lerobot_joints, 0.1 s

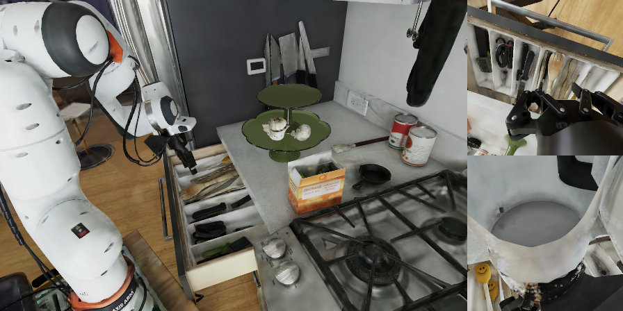R joints 10 5 27 -139 -22 141 62, 398 267 -10, 9 -16 -98, 15 98 -15, 75. Camera 44 -484 584, 50 66 -56, 75 -66 -11
{"j1.pos": 10.5, "j2.pos": 5.1, "j3.pos": 26.6, "j4.pos": -139.1, "j5.pos": -22.2, "j6.pos": 141.4, "j7.pos": 62.3, "grip.pos": 84}

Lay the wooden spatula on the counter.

{"j1.pos": 7.6, "j2.pos": 10.3, "j3.pos": 23.1, "j4.pos": -138.9, "j5.pos": -22.1, "j6.pos": 149.7, "j7.pos": 62.2, "grip.pos": 84}
